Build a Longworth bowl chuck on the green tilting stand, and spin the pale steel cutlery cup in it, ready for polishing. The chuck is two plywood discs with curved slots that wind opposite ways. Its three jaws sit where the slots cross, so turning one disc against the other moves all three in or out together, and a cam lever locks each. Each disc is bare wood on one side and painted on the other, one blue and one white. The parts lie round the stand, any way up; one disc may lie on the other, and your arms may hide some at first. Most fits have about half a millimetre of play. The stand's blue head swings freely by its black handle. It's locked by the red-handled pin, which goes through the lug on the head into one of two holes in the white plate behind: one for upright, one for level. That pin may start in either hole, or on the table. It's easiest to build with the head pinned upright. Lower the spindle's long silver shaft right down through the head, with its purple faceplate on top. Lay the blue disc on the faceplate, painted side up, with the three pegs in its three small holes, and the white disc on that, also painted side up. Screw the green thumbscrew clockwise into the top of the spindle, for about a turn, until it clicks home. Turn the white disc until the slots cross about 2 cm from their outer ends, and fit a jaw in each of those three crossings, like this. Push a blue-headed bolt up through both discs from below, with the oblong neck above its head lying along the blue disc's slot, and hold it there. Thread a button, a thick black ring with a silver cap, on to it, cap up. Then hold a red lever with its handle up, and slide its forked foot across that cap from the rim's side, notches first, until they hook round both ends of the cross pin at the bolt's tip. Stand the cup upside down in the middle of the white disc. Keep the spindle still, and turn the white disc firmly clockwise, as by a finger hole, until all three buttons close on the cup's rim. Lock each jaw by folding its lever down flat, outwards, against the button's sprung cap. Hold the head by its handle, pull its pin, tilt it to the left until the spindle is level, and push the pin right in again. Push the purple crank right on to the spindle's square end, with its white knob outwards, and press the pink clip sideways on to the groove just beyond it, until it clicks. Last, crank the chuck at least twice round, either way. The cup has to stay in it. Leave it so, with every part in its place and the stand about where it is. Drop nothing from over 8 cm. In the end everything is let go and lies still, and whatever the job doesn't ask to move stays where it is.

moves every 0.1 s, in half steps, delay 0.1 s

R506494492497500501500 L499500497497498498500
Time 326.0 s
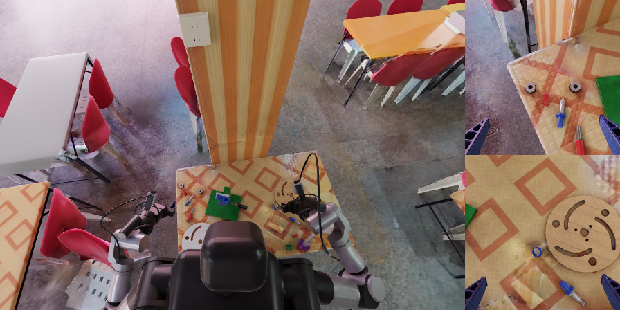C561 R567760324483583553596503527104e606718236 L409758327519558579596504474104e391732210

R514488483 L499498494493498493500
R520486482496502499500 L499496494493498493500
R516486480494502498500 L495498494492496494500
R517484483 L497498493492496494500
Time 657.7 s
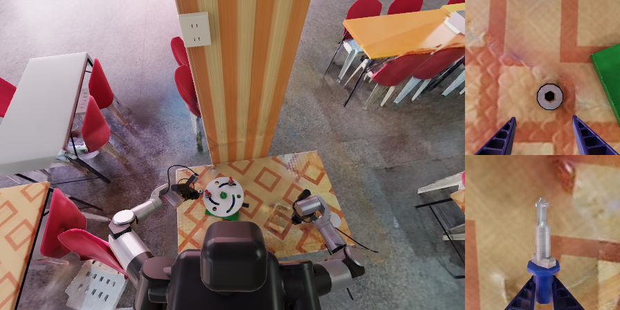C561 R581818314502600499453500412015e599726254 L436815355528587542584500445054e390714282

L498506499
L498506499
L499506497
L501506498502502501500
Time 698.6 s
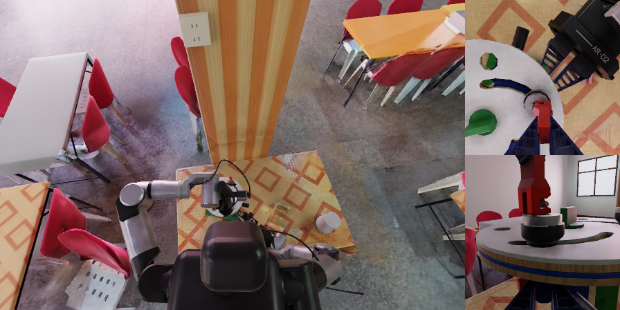C561 R489778317421483559560500580016e587738255 L491756314528596503514499401010e410682302

L499500512
L501500506
hold
hold
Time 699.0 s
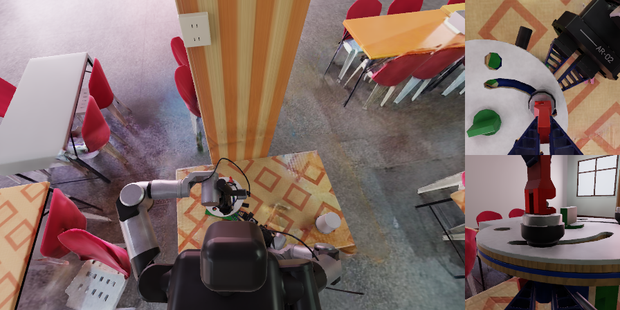C561 R489778317421483559560500580016e587738255 L491756315528596502514499401010e410682302

hold
hold
R501500498502500501514
R501500498502500501514
R500502500500500500510
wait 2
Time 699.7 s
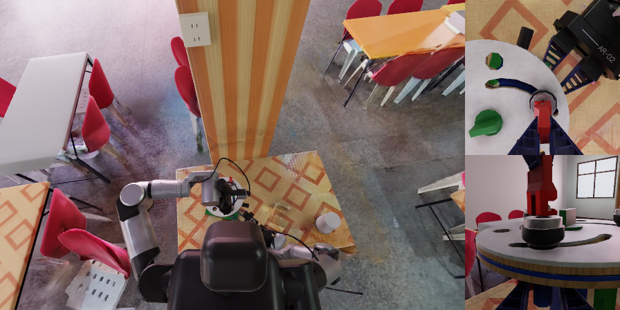C561 R489778317421482559560499580028e587738254 L491756316528596503514499401011e411682302

hold
R510504492 L500500500500500500514
R519506486 L500500500500500500513
R524508483498502499500 L500500500500500500510
R524506483
R524504483
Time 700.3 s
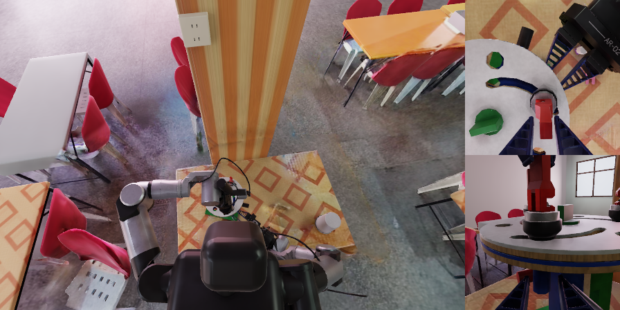C561 R494779314422483560561499579028e589737253 L491756316528596503514499401022e411682302

R524506483
R517506485
R518506491497504501500 L496488499
R519502496497508501500 L493478500
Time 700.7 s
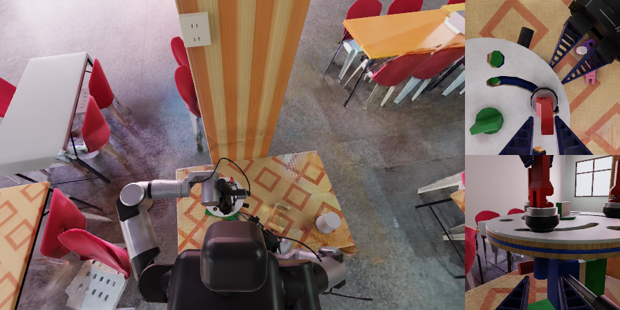C561 R497780312422483561562500579028e590736251 L491755316528596503514499401022e410681302

R521502498498508499500 L490472500
R522500500500508500500 L491472499498500499500
R523502499498508499500 L491472499
R523502499498508499500 L490472500
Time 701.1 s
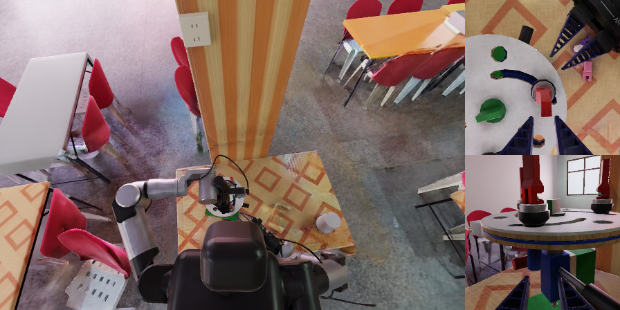C561 R501780311426484565566501575028e592736248 L489750315528596502515498401022e408679301

R522502500498508499500 L490472500500498500500
R514500500 L494482501
R517500504498508499540 L493488503497494501500
R526500508497512501540 L489488505494488498500
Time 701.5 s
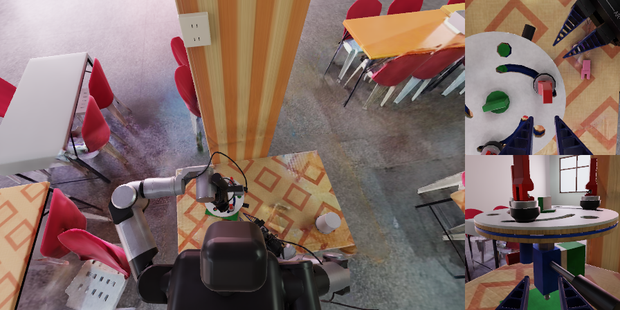C561 R505781311430485570570502571052e593735245 L487745316529596501518496402022e406677300

R530500509497514501540 L486486510493486495500
R532500510497516498540 L486488510492486497500
R524500507498512499529 L490492508494488498500
R523500506497512501512 L491494506494488498500
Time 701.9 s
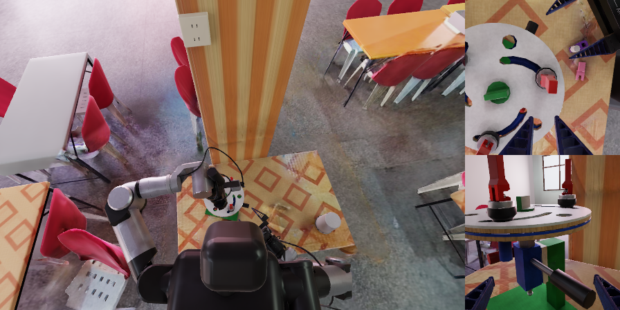C561 R510781313436487576576502565101e594735242 L485743317530595500526492404022e405676299

R530502509496514499500 L491496506494488498500
R529500508496514499500e506494492 L490498508494488498500
R530500509497514498500 L488498506492488497500
R527500507498512499500 L490496508492486497500
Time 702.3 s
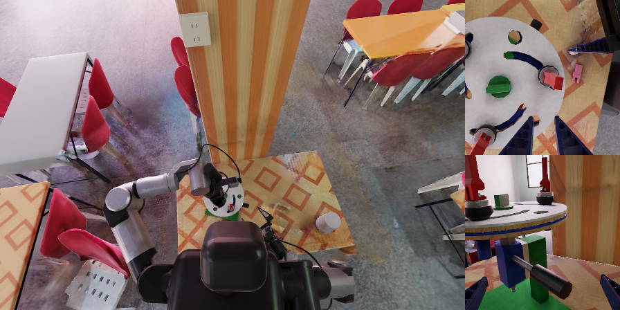C561 R517781315445490583583504556102e595734239 L483742319532595498535486407022e403677298

R521500505498510499500 L493498507497490498500
R523500506498510499500 L492498504497492498500
R527500507497512501500 L491498506494490498500
R531500507496514499500 L491496506492488497500
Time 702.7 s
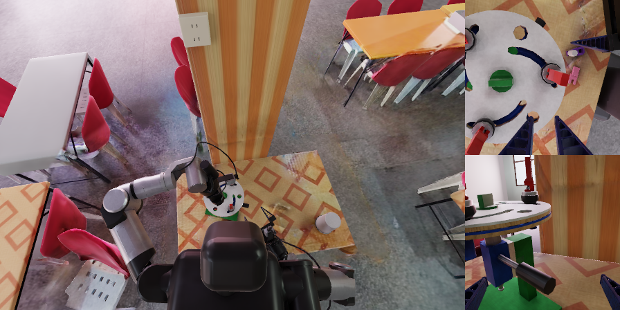C561 R521782316451491586587504550102e595733237 L482742320534594497540483410022e401677297

R530500506497514498500 L490496508492488497500
R530500506498514499500 L490498508494488498500
R525500505497510501500 L491498506495490497500
R524500504497510501500 L492498504495490497500
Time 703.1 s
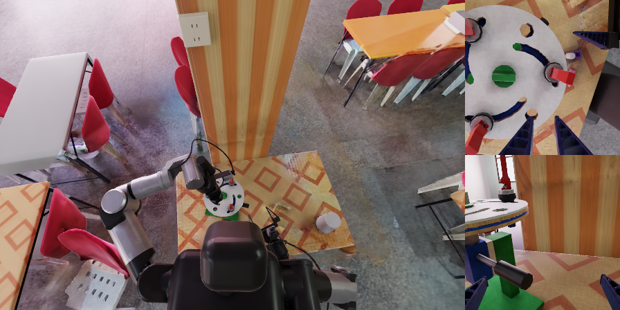C561 R527782317458494591591505542102e596733234 L480741321536593496547478415022e400677296

R528500505498512499500 L491498506494488498500
R530500506497514501500 L491496506494488498500
R530498506496514499500 L490496508494488498500
R530498506497514498500 L490498508492490497500
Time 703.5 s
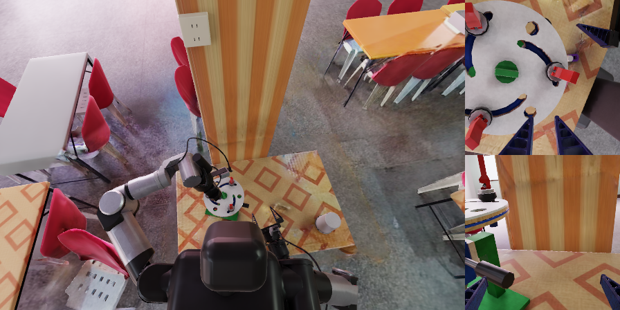C561 R532782318467496594594505533102e596732231 L478741322538593495554474420022e398677295

R527500504498512499500 L491498506494490498500
R527500504497512501500 L489498505495490497500
R528500502497512501500 L489498505495490497500
R530498502497512501500 L490498508494488498500
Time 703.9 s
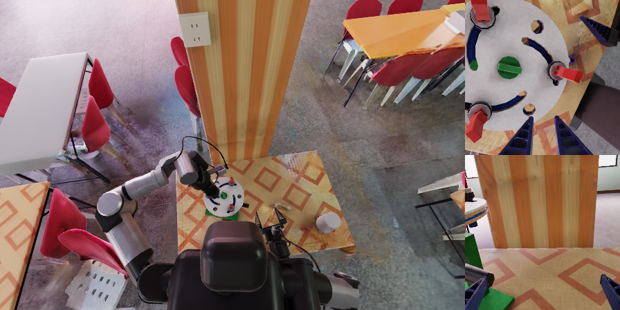C561 R538782319475498597597506525102e596732229 L476740324540592494559469425022e397678295

R532500503496512499500 L491496506492488497500
R531498504498514499500 L490496508492490497500
R529498503498512499500 L489498505494490498500
R528500502497512501500 L491498506494490498500
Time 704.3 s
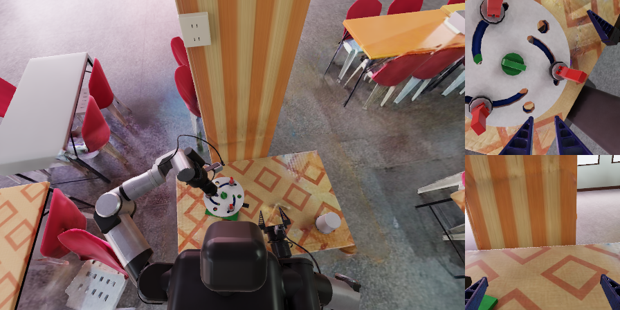C561 R544782319484501599599506516102e596731227 L475740325542590492564465431022e395678294

R530500502497512501500 L491498506495490497500
R530500502496512499500 L488496506495488497500
R530498502496514499500 L488496506492488497500
R530498502497514501500 L491496506492488497500
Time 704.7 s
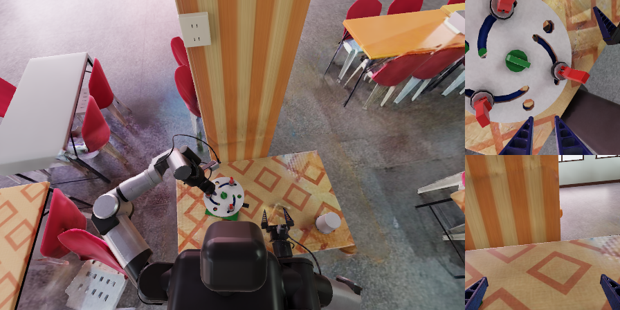C561 R550782320493504600600506507102e596731225 L473739326545589492568460438022e394678293

R527500499497512501500 L491498506494490498500
R527500499497512501500 L489498505494490498500
R530498499497512501500e504496501 L488498506492490497500
R532498500497512501500e504494501 L488496506492490497500
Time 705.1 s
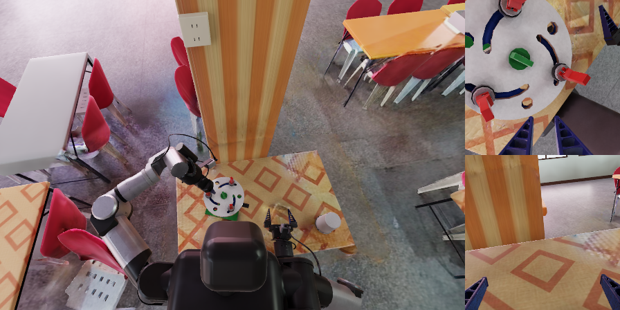C561 R556782320502506600600507497102e596730223 L471739327547588491572456445022e393679292

R529498500496512499500 L488496506494488498500
R530498499496512499500 L488498506495488497500
R527498499497512501500 L489498505495490497500
R530500499497512501500 L491498506494490498500
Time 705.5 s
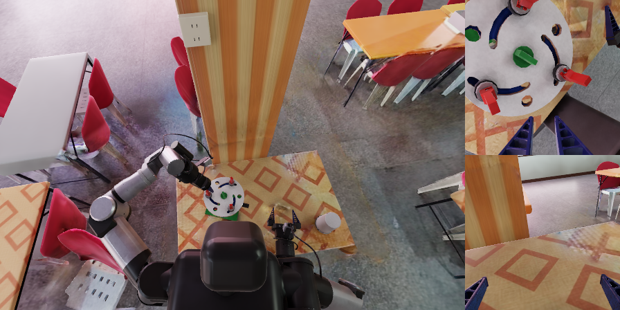C561 R562782319511509599599506489102e596729223 L469738328549587491575453453022e391679291

R528500498497512501500 L490496508492490497500
R531500497497512501500 L488496506492488497500
R531498497497514501500 L485496507492488497500
R531498497496514499500 L488496506493490495500
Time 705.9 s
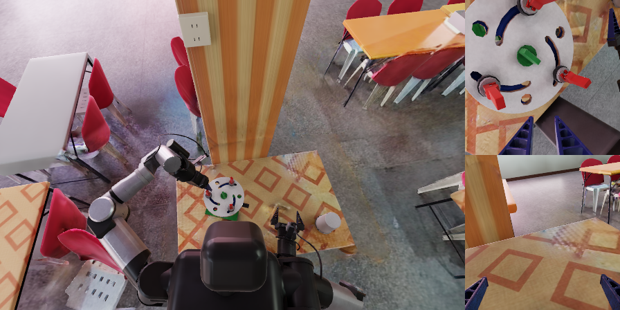C561 R568783319520511597598506480102e596729221 L467737330552585490577449462022e390679290

R527498497496512502500 L488498506495490497500
R527498497497510501500 L489498505494490498500
R529500496497512501500 L489496505492490497500
R532500496496514502500 L488496506492488497500
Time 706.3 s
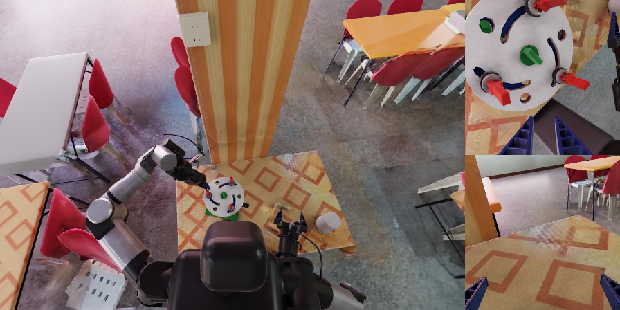C561 R574783318528514595596507471102e596729220 L465737331554583490578446469022e389679289

R531498494496512502500 L487496508494488498500
R529498496494512501500 L488496506495490497500
R527498497496512499500 L489498505495490497500
R525496495497512501500 L487498505492490497500
